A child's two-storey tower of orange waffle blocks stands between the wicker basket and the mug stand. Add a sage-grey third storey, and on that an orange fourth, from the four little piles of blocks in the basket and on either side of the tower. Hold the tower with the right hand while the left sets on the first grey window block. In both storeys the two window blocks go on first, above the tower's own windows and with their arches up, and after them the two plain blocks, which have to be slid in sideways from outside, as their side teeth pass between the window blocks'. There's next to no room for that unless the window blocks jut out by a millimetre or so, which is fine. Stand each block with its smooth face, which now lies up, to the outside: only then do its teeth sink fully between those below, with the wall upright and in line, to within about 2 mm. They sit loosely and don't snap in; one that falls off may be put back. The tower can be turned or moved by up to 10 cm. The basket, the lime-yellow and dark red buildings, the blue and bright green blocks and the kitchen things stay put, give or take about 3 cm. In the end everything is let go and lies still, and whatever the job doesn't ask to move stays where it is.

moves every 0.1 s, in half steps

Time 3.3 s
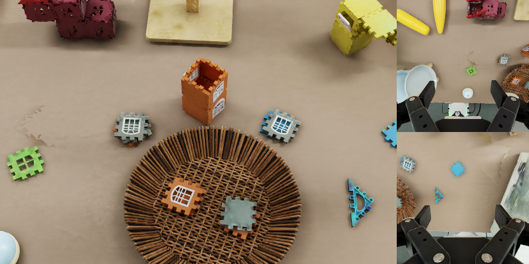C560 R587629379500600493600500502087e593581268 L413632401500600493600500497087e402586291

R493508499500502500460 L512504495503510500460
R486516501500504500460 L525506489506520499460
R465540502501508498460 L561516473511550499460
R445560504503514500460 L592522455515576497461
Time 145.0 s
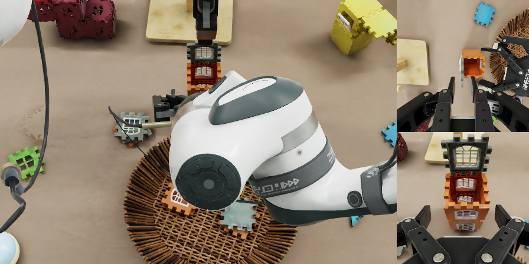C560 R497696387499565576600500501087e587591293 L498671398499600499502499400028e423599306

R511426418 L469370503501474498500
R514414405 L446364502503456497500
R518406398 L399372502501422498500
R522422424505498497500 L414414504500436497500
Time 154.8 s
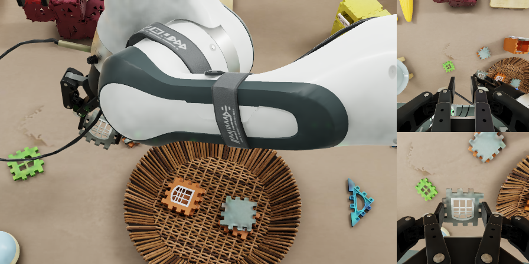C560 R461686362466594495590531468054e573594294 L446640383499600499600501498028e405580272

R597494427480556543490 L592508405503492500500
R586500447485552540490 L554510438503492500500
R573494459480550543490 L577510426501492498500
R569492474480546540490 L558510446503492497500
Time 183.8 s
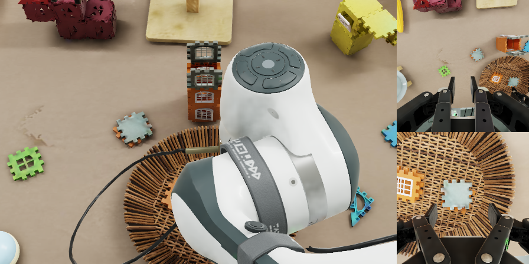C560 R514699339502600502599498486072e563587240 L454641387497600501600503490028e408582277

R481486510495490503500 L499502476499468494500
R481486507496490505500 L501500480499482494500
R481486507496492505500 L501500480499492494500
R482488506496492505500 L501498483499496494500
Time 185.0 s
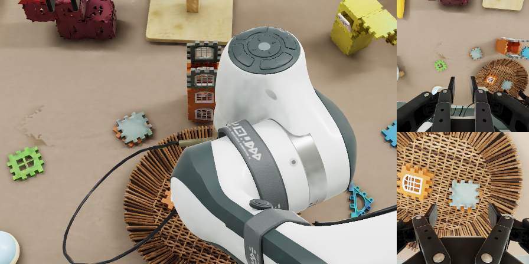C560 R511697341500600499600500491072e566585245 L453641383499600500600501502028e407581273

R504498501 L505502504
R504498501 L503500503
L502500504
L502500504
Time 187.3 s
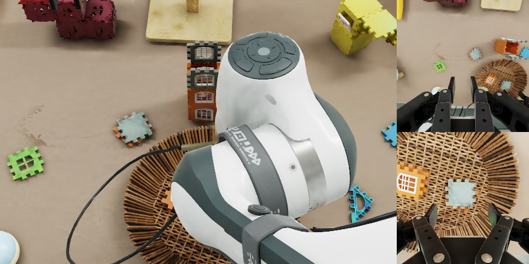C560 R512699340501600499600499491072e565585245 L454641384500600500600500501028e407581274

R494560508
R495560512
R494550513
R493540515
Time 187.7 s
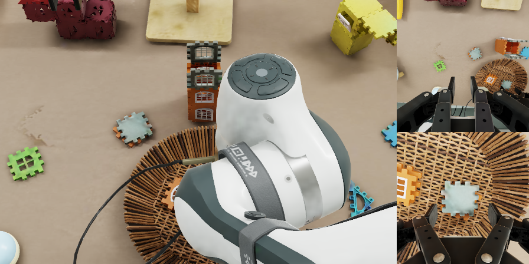C560 R512708339501600498600499491072e564585249 L454641384500600500600500501028e407581274

R493528515506502502500
R493520515506502502500
R491510514506502502500
R491506514
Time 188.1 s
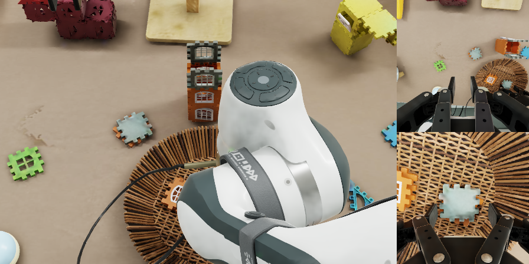C560 R512711339500600498600499491072e564585251 L454641384499600500600501501028e407581274

R491502514
R491502514506502499500
R491502514506502499500
R491500514506502499500
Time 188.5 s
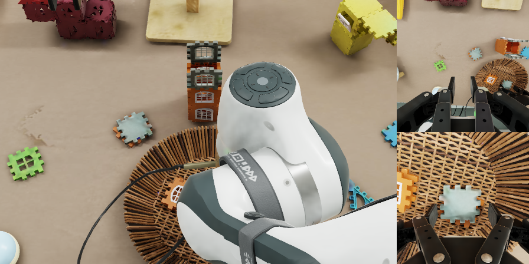C560 R512711340501600498600499491072e564585252 L454641384499600500600501501028e407581274

R493498512504502501460
R494496508503502500460
R496496505502502501460
R496496502500500500460
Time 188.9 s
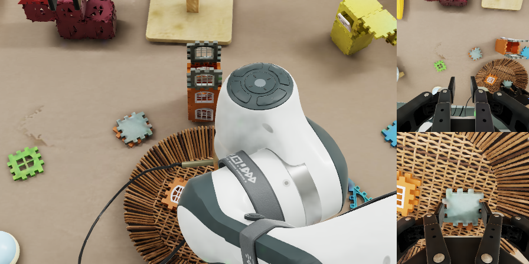C560 R511711341500600500600500490054e565585253 L454641384499600500600501501028e407581274

R497498500500500500460
R500498500500500500460
R500500500500500500460
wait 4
R500490500 L506500492
R500480500 L514500483
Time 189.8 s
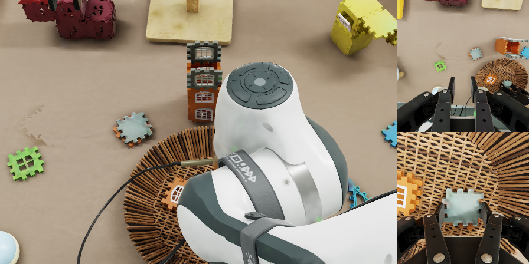C560 R511711341500600500600500490054e565585253 L454641384499600500600501501028e407581274

R500450500500498503490 L535500461
R500422497500494503490 L556500440
R488400495499476517490 L576502415
R478386498500458531490 L587502396
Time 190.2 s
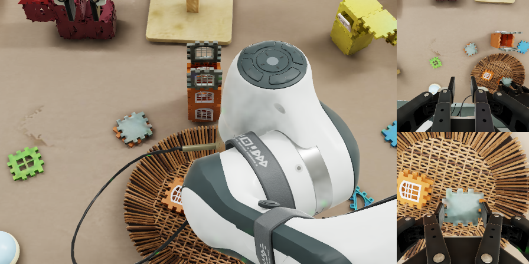C560 R510701343494600501600506495054e569584250 L462641377498600500600502498028e408581272

R466398500507440550490 L592504384500494497500
R470424498509444549490 L564504410500494497500
R467440496514436556490 L561506411500492497500
R475462492514446546490 L537508440501492496500
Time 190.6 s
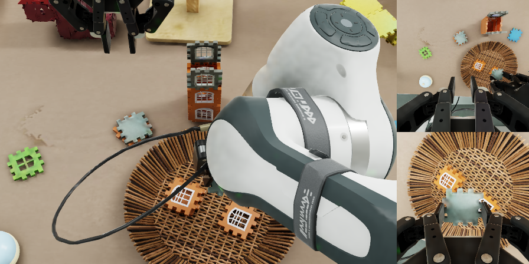C560 R504688345469595500593530522054e574582246 L473640365498600500600502498028e408580265

R470468496523442553490 L545510436499492494500
R473476498526448550490 L531508453499492494500
R466476503532444558490 L543508445499492494500
R469482506533450554490 L533508457501492496500
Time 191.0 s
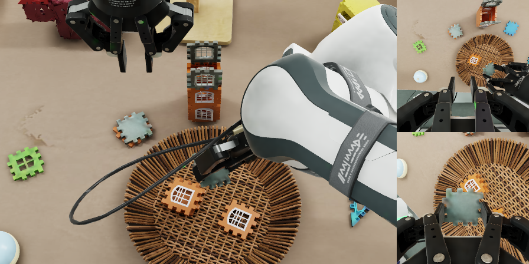C560 R499683346445584500573548549054e578581246 L478640358498600500600502498028e408580263

R465480507539450559490 L532508462501492496500
R468482507540456555490 L520508473501492496500
R464478506547454560490 L519506474499492494500
R466478503545458556490 L515506479499492494500
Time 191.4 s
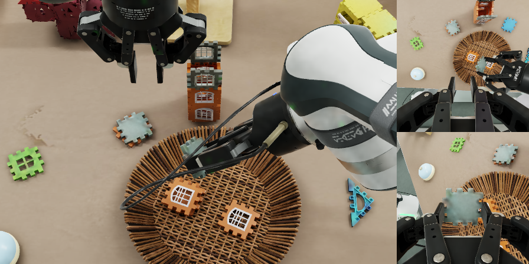C560 R495679349424565501545551573054e581581251 L481640355498600500600502498028e408580261

R462474505552460562490 L513508482499494494500
R465476507549468557490 L510508485501494496500
R460472508558468564490 L507510488501494496500
R467474509554474558490 L507510488501494496500
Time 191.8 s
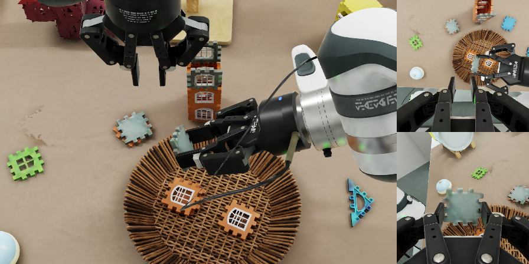C560 R489674350409541499517539590054e583581259 L482641354498600499600502498028e408580261

R461470512566478565490 L506526490501492496500
R459464518575482573490 L508540491501492496500
R463468519566488565490 L508566491502492494500
R472478521553496555490 L511586493502494494500
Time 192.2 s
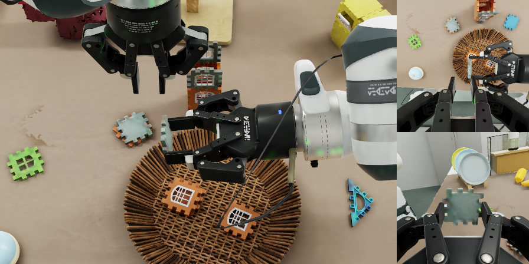C560 R484670351401512498499512599054e585582270 L482646354497600499600503498028e408580261

R482488522533500535490 L509588492502494494500
R489490517520502522490 L509580492502494494500
R494490513511502512490 L508556494504494493500
R498488509509504508490 L509534495504494493500
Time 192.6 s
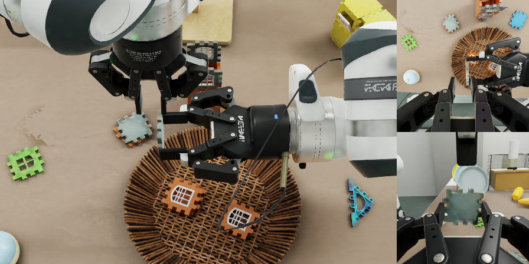C560 R482669353400503497497502600054e586584278 L481656353497600498600503498028e408580261

R501490506508504506490 L509518495504494493500
R502492504505504507490 L511510496504494493500
R502496501503502505490 L511506496504494493500
L511506496504494493500
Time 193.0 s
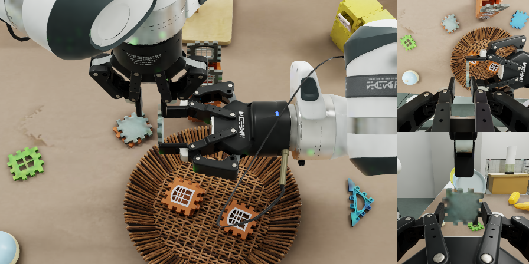C560 R482668354400500499499500600054e586584278 L482657354497600499600503498028e408580261

R501504496 L509506495504494493500
R499506494 L508506494502494494500
R499504494 L502504494503494497500
R498502496 L501502496
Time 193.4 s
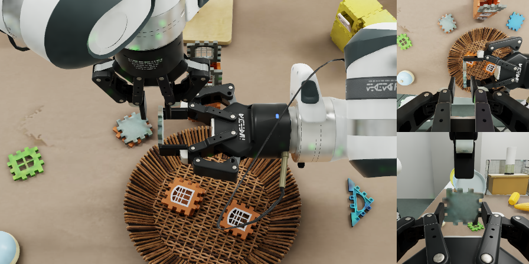C560 R482668353400499499499500600054e586584278 L483658353500600500600500501028e408580260

hold
hold
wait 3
L502506501
L502514501
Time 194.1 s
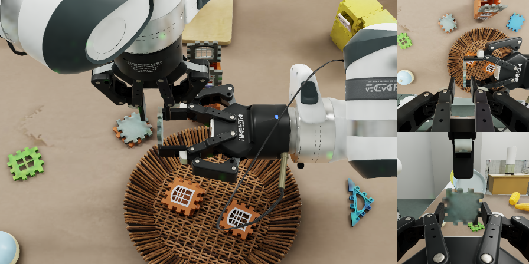C560 R482668353400499499499500600054e586584278 L483658353500600500600500502028e408579259

L499528502
L499538502
L499540502
L502538501
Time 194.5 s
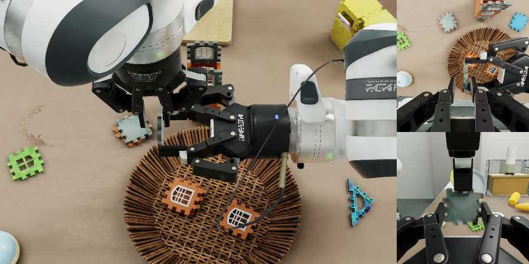C560 R482668353400499499499500600054e586584278 L482662352500600501600500502028e408579259

L503528503
L503520503
L505512504
L505508504
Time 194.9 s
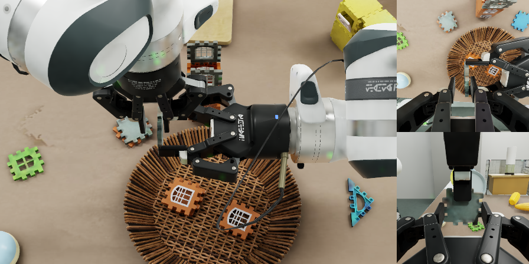C560 R482668353400499499499500600054e586584278 L482665352500600501600500502028e408579259

L505506504
L505504504
L505504504
L505504504
L505504504497502500472
L505502504498502499472
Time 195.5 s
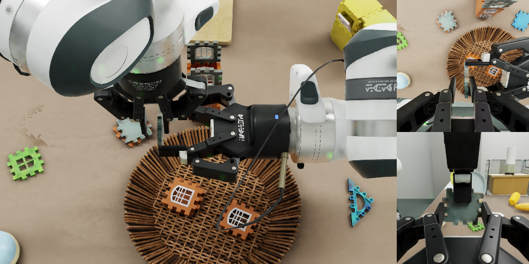C560 R482668353400499499499500600054e586584278 L482666352500600500600500502018e408580259

L503500503500502500474
L496498505499502502490
L493498505500502503494
L493498505500502503494
L493498505500502503494
L492498504
L492498504
L493498502
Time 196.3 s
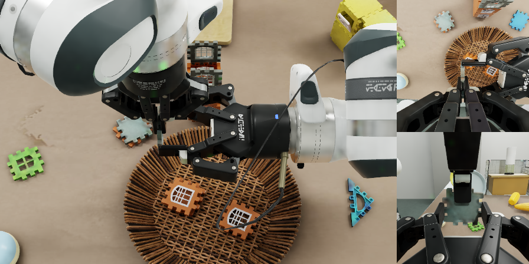C560 R482668353400499499499500600054e586584278 L483666353501600500600499502006e408580260

L493498502
R501500498500500497518 L492500501
R503502497500500497518 L493500499
R503502497500500497518 L493502499
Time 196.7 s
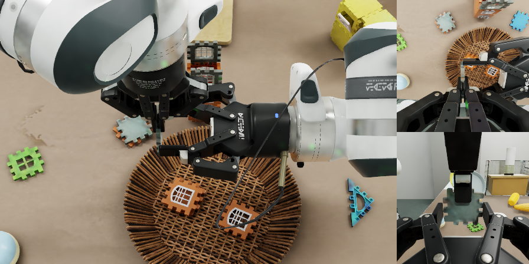C560 R482668353400499499499499600064e586584278 L483666353499600501600501501006e408580260

R503504497498500499514 L496502499
R503506497 L502500494
R501506498 L505500494
R501504498 L505498494
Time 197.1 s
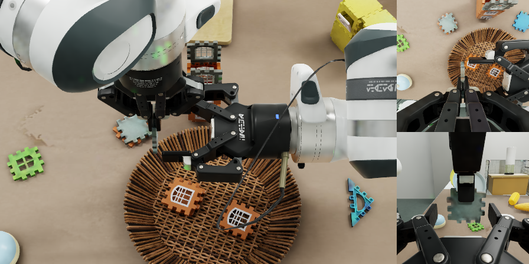C560 R482668353400500499499500600072e586584278 L482666354499600500600501501006e408580260

L505498494
L505498494
L505498494
L505498494
L505498494
R507502501 L504498495
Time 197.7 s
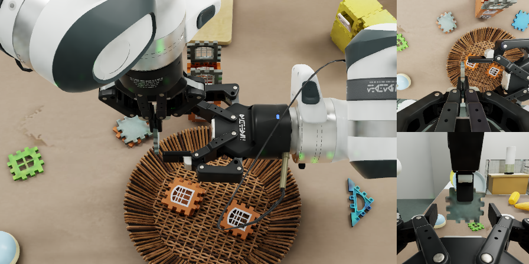C560 R482668353400500499499500600072e586584277 L482666353499600500600501501006e408580260

R516502500 L503498497
R538502501
R559500497
R576496480
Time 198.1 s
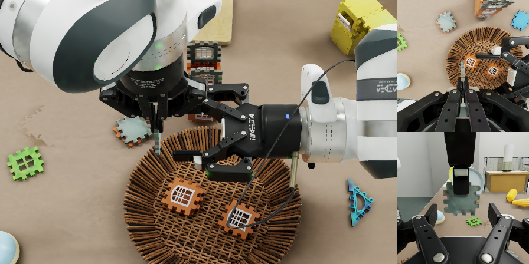C560 R487670354400501500500500600072e587584276 L483666353500600500600500501006e408580260

R585492464
R572490448
R556488440
R531486450
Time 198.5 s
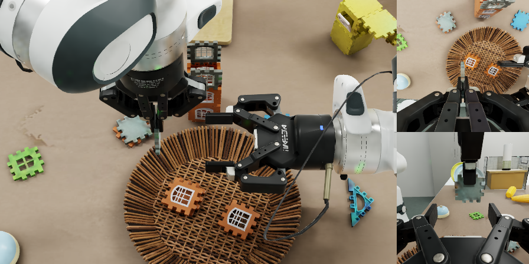C560 R497670349400501501501501600072e588582271 L483665353500600500600500501006e408580260

R515486463
R508484478
R506486487502496504500
R503486490502496504500
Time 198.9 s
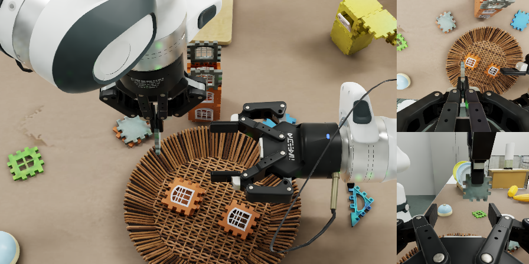C560 R498670347400502500500500600072e587581267 L483665353500600500600500501006e408580260

R504486493501496506500
R502490494
R503494497
hold
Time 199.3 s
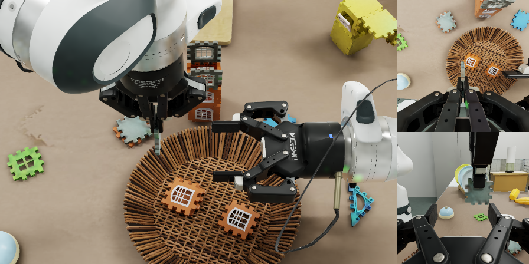C560 R499668346400500499499500600072e588581267 L483666353500600500600500501006e408580260

hold
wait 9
L507500511
L515498520
L536498548500500503494
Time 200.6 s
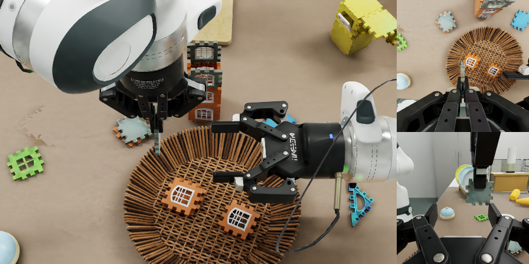C560 R499668346400500499499500600072e588581267 L483665353500600500600500501006e409580261

L557496579499500504494
L581500612498498509494
L598506636497498510494
L609510648495496512494
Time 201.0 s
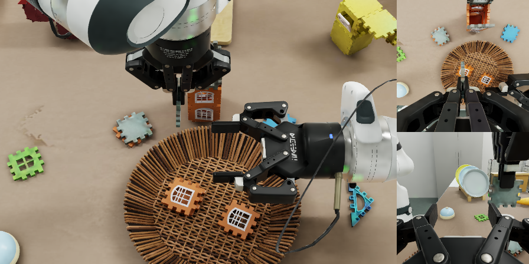C560 R499668346400500499499500600072e588581267 L491664365497600502600503499006e413582274

L612512653495496512494
L604512644494494510494
L596512632495494509494
L577516611495494506494
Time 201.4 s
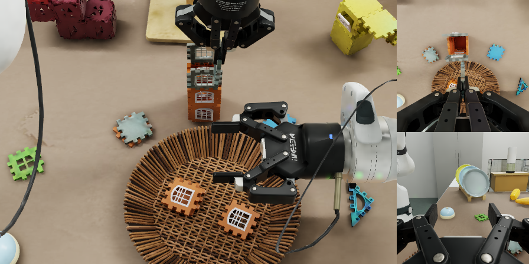C560 R499668346400500499499500600072e588581267 L504664381493600501600507498006e423592296

L560520594496494505494
L540534570497492503494
L525544552500492503494
L512558536500492503494
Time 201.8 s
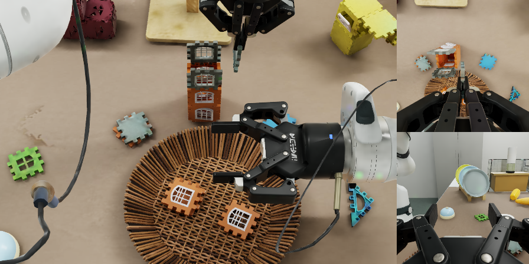C560 R499668346400500499499500600072e588581267 L511669389492600499600508498006e430601306

L504566527502494504494
L499564526503494503494
L498564524506496502494
L492556522506496502494
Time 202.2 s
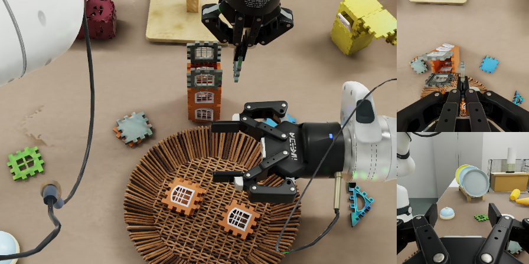C560 R499668346400500499499500600072e588581268 L511676389492600497600508499006e431603308

L486548520506496502494
L482536519506494502494
L479526519504494501494
L479518519504494501494
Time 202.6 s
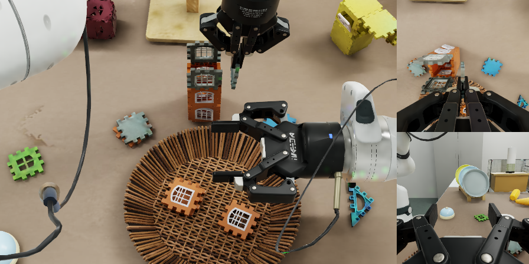C560 R499668346400500499499500600072e588581268 L510680390491600497600509499006e430603308

L480512517506496499494
L484508516506496499494
L486508514506496499494
L487506513504496501494
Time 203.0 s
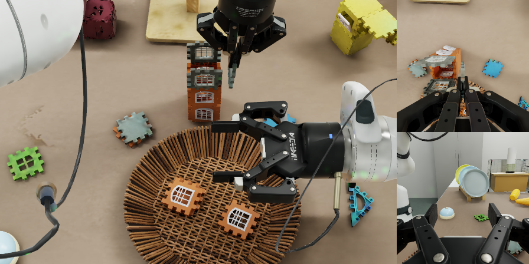C560 R499668346400500499499500600072e588581268 L509681390491600498600509499006e430603308

L490506512504496501494
L491506511
L492506509
L496504505
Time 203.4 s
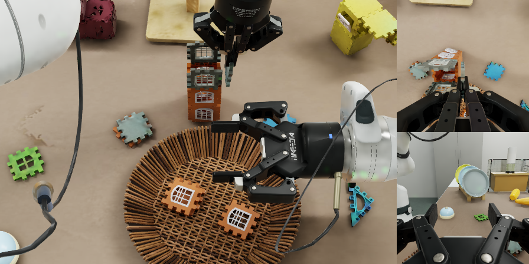C560 R499668346400500499499500600072e588581268 L508682392491600499600509501006e429603308

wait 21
L499500502
L497500500
L496500499
L494500501
L493500499
L493498499
L493498499
L493498499
L494498498
L494498498
L494498498
L494498498
L494498498
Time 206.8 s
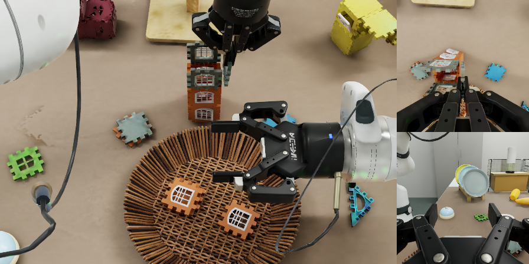C560 R499668346400500499499500600072e588581268 L507682392491600500600509502006e429602308

L497498497
hold
hold
hold
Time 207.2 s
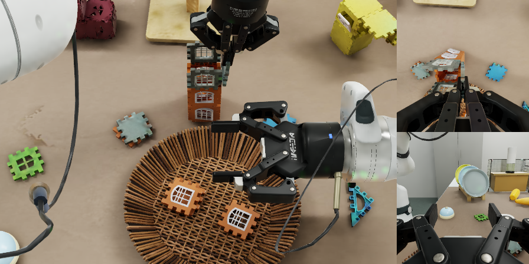C560 R499668346400500499499500600072e588581268 L507681392490600500600510502006e429602307

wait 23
L500502500
L497502500
hold
L496502499
L496502499
L494502498
L494502498
L493502496
L493502496
L493502496
L494500498
L495500496
L495498496
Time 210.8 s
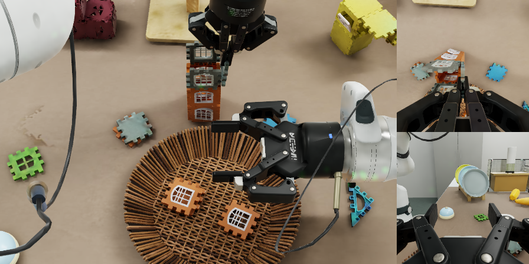C560 R499668346400500499499500600072e588581268 L506682392491600499600509501006e428602307

L495498496
L495498496
L497498497
hold
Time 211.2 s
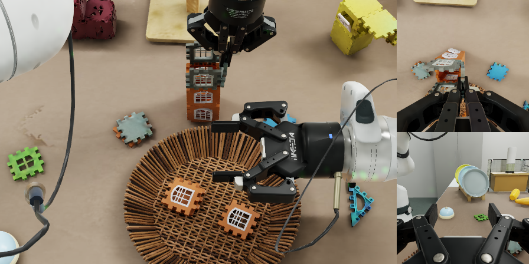C560 R499668346400500499499500600072e588581268 L506682391491600499600509501006e428601307

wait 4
L499500502
hold
L497500500
L496500499
hold
hold
